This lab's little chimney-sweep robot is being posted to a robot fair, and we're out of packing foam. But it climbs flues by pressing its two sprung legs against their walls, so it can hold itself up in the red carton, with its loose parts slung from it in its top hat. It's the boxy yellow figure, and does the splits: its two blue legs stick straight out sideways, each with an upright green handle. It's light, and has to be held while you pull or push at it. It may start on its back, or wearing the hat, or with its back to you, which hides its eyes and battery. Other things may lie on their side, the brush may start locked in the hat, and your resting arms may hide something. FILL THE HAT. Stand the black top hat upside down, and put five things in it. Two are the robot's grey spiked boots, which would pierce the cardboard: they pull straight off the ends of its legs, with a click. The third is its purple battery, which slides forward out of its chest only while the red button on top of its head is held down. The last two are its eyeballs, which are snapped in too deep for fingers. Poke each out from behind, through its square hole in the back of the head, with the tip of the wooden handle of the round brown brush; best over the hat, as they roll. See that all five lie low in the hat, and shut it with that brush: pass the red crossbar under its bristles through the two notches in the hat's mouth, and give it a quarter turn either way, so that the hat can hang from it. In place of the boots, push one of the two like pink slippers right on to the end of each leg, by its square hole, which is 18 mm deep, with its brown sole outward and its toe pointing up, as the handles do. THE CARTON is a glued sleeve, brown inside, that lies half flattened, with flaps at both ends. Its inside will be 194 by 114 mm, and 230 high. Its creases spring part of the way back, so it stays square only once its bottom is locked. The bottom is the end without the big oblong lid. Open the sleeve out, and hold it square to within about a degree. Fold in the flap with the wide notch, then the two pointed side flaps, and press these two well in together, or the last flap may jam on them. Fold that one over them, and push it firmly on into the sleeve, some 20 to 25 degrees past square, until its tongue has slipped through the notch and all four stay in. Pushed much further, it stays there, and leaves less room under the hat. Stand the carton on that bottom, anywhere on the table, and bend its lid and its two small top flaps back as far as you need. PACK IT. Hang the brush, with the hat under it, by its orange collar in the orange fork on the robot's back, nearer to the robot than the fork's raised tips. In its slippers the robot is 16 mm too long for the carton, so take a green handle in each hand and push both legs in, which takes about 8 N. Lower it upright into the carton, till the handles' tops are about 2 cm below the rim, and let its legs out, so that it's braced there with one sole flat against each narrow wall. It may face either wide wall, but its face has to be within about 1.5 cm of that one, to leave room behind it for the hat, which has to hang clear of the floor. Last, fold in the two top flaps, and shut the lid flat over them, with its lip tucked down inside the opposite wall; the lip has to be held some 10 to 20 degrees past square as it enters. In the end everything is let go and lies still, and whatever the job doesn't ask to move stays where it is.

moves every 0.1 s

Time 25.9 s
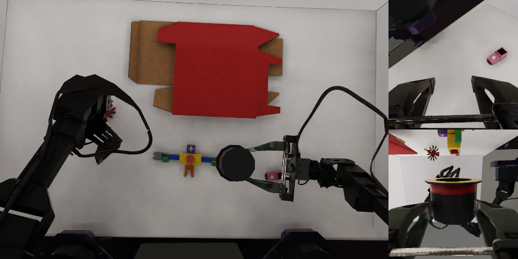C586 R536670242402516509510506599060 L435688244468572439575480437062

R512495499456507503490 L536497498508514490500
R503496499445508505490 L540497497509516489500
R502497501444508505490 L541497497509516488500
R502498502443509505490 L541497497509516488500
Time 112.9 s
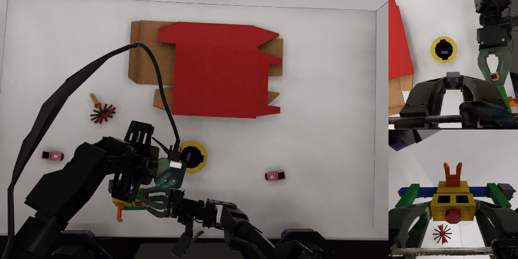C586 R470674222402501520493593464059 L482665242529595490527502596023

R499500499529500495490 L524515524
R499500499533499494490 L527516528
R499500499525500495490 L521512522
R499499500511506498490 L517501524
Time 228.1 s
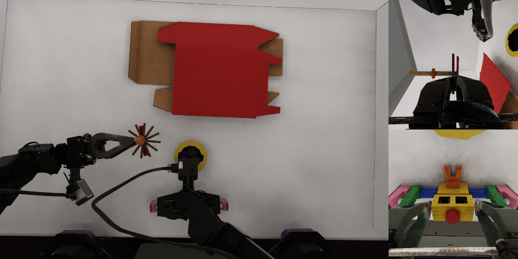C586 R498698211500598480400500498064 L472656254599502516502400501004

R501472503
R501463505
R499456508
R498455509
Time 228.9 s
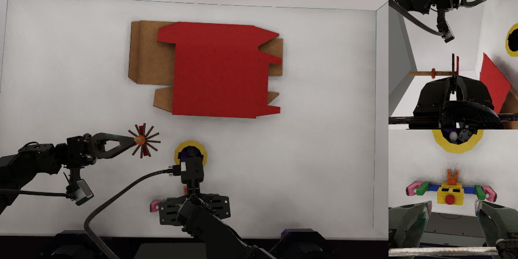C586 R500679216495600496401495491064 L472656254599502516502400501004

R510488509520491508496
R511487510520491508500
R511488510519491509495
R511488510519490509500
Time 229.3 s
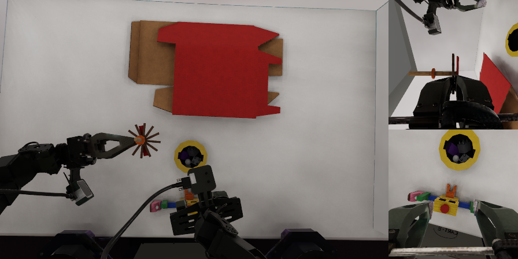C586 R504675219484597519403488478059 L472656254599502516502400501004

R512488510519490509500
R512488511518490509500
R513488511518491509500
R513488513518491510500
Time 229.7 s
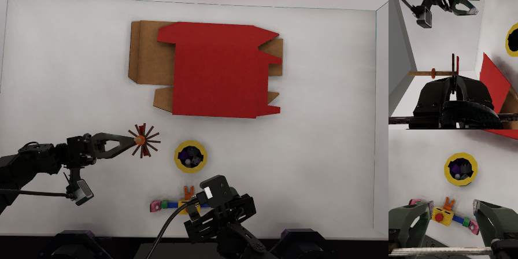C586 R508670223469587537409483463059 L472656254599502516502400501004

R515488514518492509494
R516488515518492509494
R517488515519492509494
R517487516519492510500
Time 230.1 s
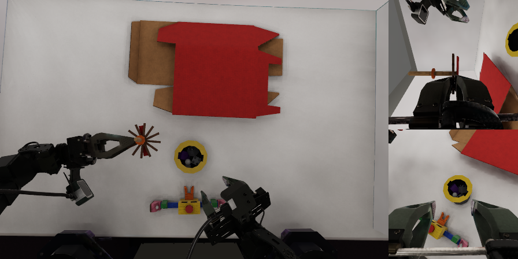C586 R514665227453572552416482449052 L472656254599502516502400501004

R519486517518492509495
R520485518518492508500
R519486519517496506495
R514491512508496504500
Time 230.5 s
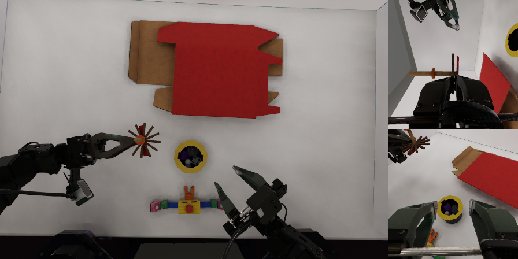C586 R520659234443553563421486440046 L472656254599502516502400501004

R515492512507494502500
R517489513509491500500
R522487517512490498500
R524488518510490496493
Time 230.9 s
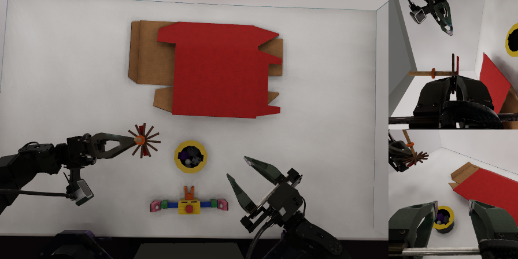C586 R526654238436543564427492432044 L472656254599502516502400501004

R520487518507490497493
R519483520506489496493
R520482521504488495500
R513488515502492497500
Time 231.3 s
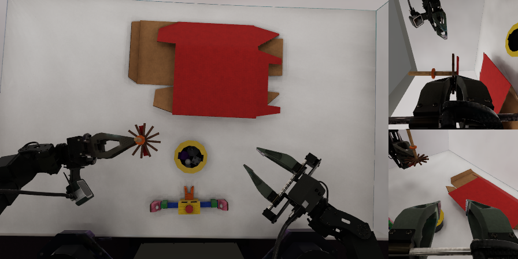C586 R533648244430542558437501422036 L472656254599502516502400501004

R506494509500497499500
R501499505
R501499505
R501499506
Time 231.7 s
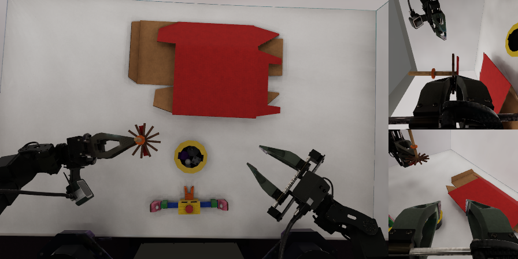C586 R534648244429542556439502421036 L472656254599502516502400501004

R500499506
R501499506
R501498505
R500498505
R500499506
R500499506
R501498506
R501498506
R500498506
R500499505
R501499505
R500499505
R500499505
R500499505
R500499505
R500499505
R501499505
R500499504
R500499503
R500499503
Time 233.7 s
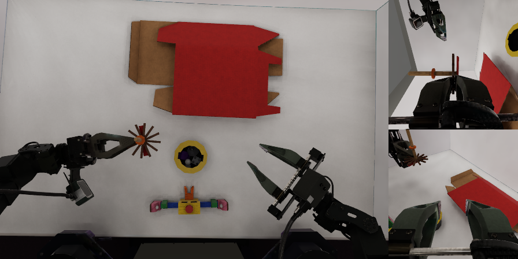C586 R534648245429542556438501421036 L472656254599502516502400501004

R500500502
R500499502
hold
L514504500500495500498
L529507499500490500498
L535508496500489500498
L537508496500487500498
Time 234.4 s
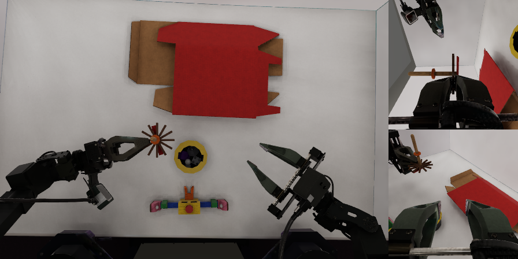C586 R534647245429542556438501421036 L481658254596502527501400500004

L537508498500485500498
L535508497499487500498
L535509497499487500498
L536511498499486500498
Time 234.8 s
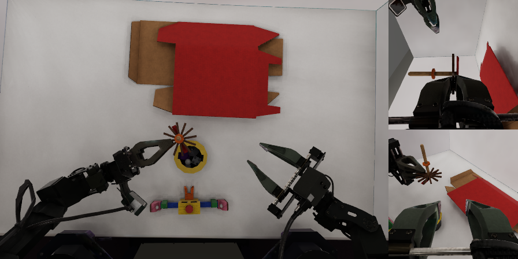C586 R534647245429542556438501422036 L494660254590501543501400499004

L534511497499487500498
L534515496498488500498
L534517498498488500498
L528515498498491500498
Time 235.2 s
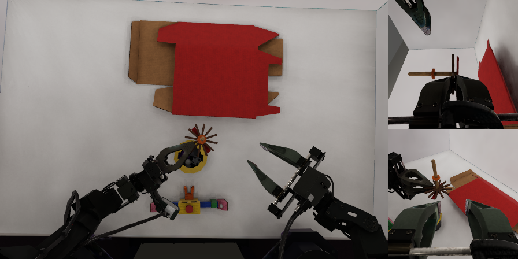C586 R534647245429542556438501422036 L506665253583502555501400501004

R495503503500501500500 L526514500499493500498
R492505505500503500500 L523513503500493500498
R489505505 L522511502501495500498
R491504503501502500500 L519507499501497500498
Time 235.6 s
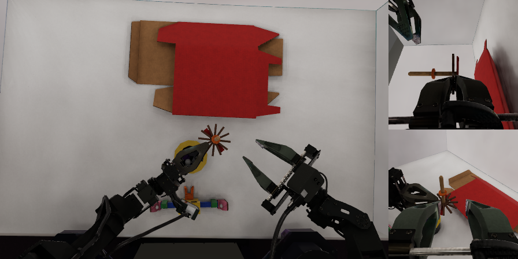C586 R531648247431542559435500424036 L513669253579502562501400502004

R494505502 L515506500
R495505501 L513506501501498499498
R495506500499501499500 L513506500501498500498
R495505499 L512504499
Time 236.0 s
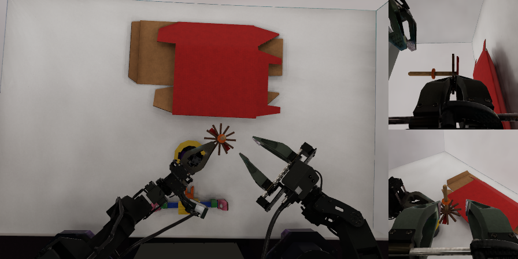C586 R530649249432542560434501425036 L516671253577502564501400502004

R496505499 L511503499501499500498
R497505500500501500500 L510504500
R497504500 L511504499
R496505498 L510504499501500500498
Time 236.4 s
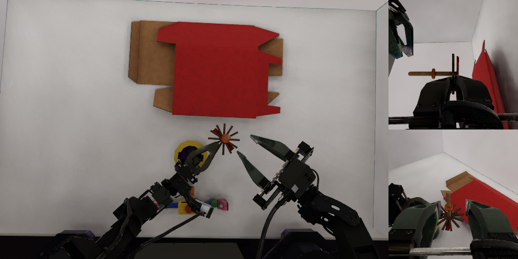C586 R529649250433541562433500426036 L519673254575502566501400502004

R497505497 L508501499
R499504497 L506500499
R499505497 L505498499
R500505497 L504499499
